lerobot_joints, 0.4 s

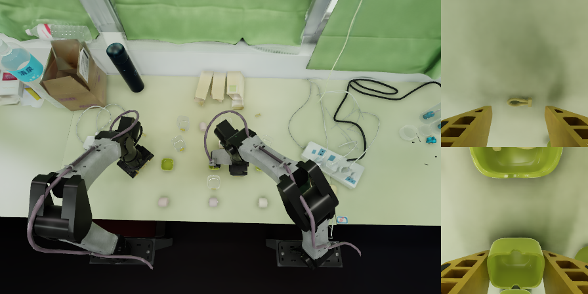R joints 37 120 83 -53 1 -52, 303 -79 19, 0 -2 -100, 100 0 0, 43. L joints -6 103 60 -48 1 -57, 295 279 23, -2 0 -100, 78 -62 -2, 49. Camera 70 -26 903, 32 1 -95, 1 -100 -1
{"right_j1.pos": 37.4, "right_j2.pos": 120.1, "right_j3.pos": 82.6, "right_j4.pos": -53.2, "right_j5.pos": 1.0, "right_j6.pos": -52.2, "right_grip.pos": 46, "left_j1.pos": -5.7, "left_j2.pos": 103.4, "left_j3.pos": 60.0, "left_j4.pos": -47.8, "left_j5.pos": 0.6, "left_j6.pos": -57.4, "left_grip.pos": 53}

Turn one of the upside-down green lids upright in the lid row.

{"right_j1.pos": 37.4, "right_j2.pos": 120.1, "right_j3.pos": 82.6, "right_j4.pos": -53.2, "right_j5.pos": 1.0, "right_j6.pos": -52.2, "right_grip.pos": 32, "left_j1.pos": -5.7, "left_j2.pos": 105.3, "left_j3.pos": 58.9, "left_j4.pos": -44.6, "left_j5.pos": 0.9, "left_j6.pos": -56.7, "left_grip.pos": 52}
